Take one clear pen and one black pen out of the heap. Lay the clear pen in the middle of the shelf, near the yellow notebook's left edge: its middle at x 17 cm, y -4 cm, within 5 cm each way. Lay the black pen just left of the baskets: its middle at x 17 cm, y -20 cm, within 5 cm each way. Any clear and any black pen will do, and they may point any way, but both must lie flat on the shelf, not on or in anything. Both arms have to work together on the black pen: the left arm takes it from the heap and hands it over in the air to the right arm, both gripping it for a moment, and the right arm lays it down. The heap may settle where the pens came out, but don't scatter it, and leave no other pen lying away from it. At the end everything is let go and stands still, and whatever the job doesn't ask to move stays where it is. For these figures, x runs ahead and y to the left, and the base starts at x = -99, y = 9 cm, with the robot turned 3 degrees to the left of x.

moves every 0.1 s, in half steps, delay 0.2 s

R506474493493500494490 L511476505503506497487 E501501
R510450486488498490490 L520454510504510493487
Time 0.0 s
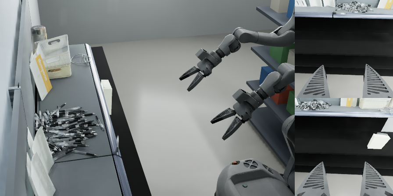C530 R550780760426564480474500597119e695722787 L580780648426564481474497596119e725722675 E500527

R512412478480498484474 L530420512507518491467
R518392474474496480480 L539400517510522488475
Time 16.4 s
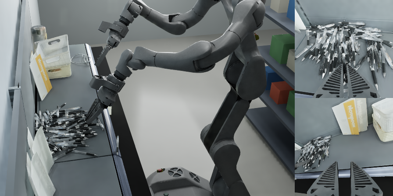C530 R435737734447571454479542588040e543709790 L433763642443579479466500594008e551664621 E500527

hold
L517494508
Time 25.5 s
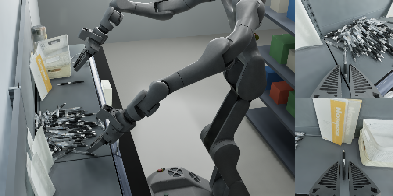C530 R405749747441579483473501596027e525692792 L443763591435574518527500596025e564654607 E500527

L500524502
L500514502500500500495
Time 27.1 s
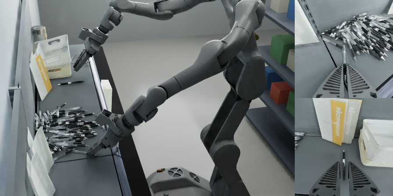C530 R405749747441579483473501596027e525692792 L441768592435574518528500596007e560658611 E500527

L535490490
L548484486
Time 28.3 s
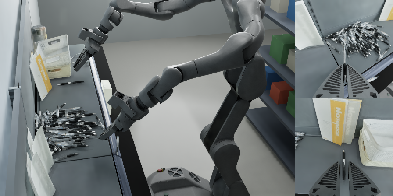C530 R405749747441579483473501596027e525692792 L455748592436575518527500596007e583644597 E500527

L497494503
L498496502
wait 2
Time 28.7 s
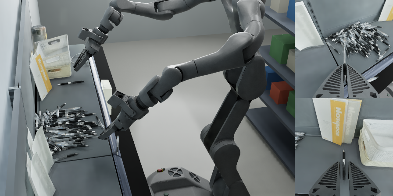C530 R405749747441579483473501596027e525692792 L455748592436574518527500596007e583644597 E500527

L489498530
L479498557
L465500599
L457500624500500500500
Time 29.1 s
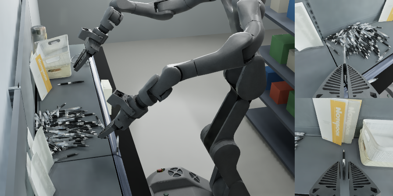C530 R405749747441579483473501596027e525692792 L453747595435574518526500596007e582644597 E500527

L453500641500500498500
L455504642500500498500
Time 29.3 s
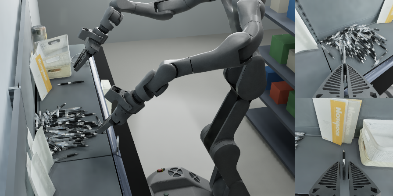C530 R405749747441579483473501596027e525692792 L449747605435574517526500597007e580644598 E500527

L455504643500500500500e451532526
L455504643e446540531
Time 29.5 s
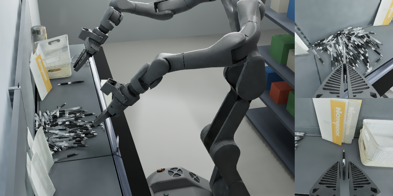C530 R405749747441579483473501596027e525692792 L444747618435574516525500597007e576645600 E500527

L464520646501500496500
L462516647
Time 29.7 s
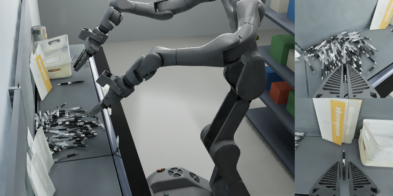C530 R405749747441579483473501596027e525692792 L439745631434573516524501597007e571648602 E500527

L455504643500500498500
L453502643500498500500
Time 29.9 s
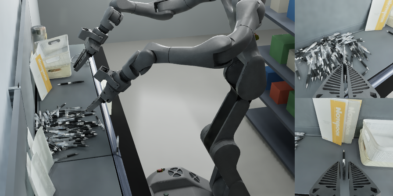C530 R405749747441579483473501596027e525692792 L435747645435574515523500597007e565651607 E500527

L453508643e431538578
L453514643502500500500e432540589
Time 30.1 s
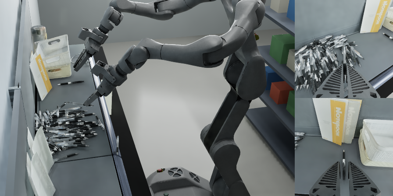C530 R405749747441579483473501596027e525692792 L430747658435575514522500598007e557654612 E500527

L459540640
L458548638
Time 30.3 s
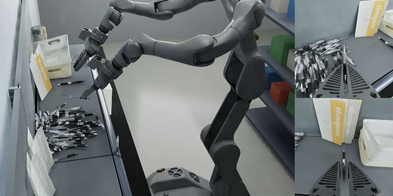C530 R405749747441579483473501596027e525692792 L425747671434574514521500598007e551657620 E500527

L458554630
L459558624
